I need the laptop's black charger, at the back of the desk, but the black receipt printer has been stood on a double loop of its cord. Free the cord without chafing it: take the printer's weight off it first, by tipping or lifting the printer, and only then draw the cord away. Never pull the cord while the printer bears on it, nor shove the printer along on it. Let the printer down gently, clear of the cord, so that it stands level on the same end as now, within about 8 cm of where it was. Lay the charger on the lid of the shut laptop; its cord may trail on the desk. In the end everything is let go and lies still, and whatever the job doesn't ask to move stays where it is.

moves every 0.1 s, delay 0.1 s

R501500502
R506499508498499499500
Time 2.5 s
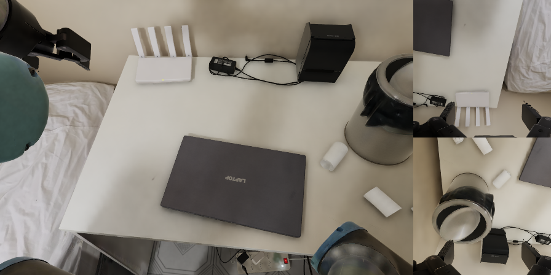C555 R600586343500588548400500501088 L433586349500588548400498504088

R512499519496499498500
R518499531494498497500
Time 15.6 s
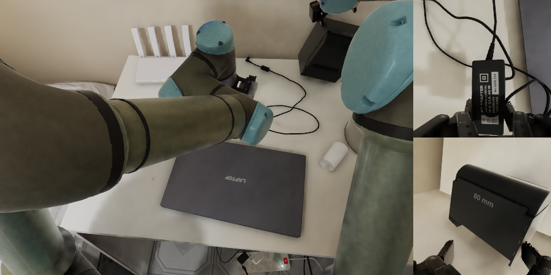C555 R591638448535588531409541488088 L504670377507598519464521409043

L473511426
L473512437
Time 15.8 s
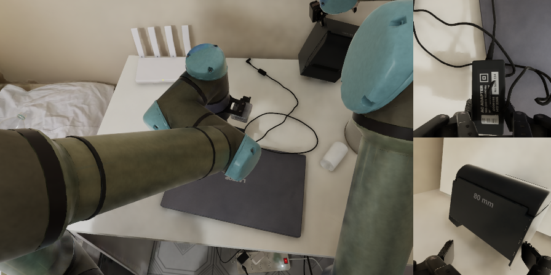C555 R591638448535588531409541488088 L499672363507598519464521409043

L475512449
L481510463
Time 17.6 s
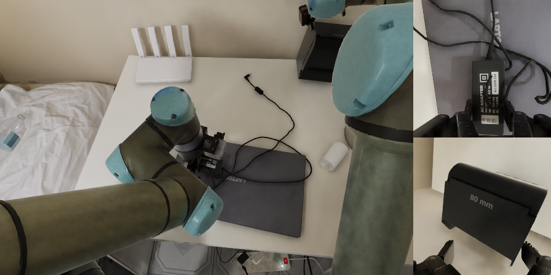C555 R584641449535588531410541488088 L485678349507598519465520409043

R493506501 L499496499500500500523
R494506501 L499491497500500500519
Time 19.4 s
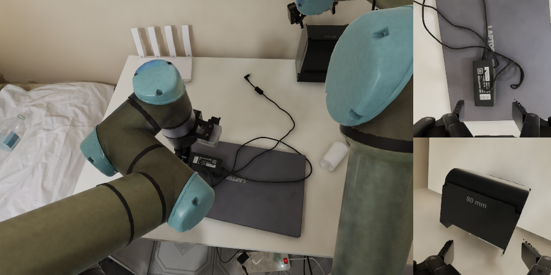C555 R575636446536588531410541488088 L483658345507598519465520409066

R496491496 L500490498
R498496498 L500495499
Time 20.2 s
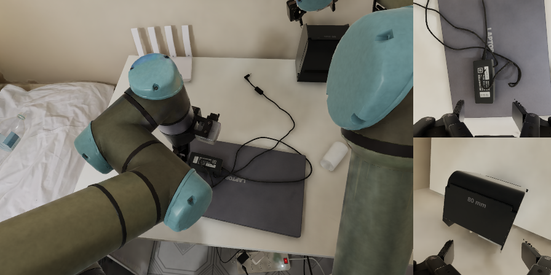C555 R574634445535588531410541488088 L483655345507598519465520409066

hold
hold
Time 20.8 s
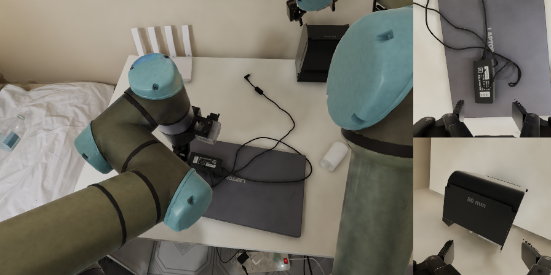C555 R574634445535588531410541488088 L483655345507598519465520409066

done
